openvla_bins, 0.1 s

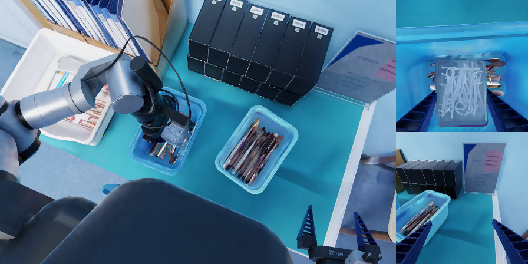R 312 185 630, 13 -86 49, 99 14 -2, 103. L -87 -9 839, 31 37 88, -42 88 -22, 77. Camera 884, 0 -23 -97

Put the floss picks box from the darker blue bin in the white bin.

128 128 128 128 128 128 255 121 122 116 127 126 123 154
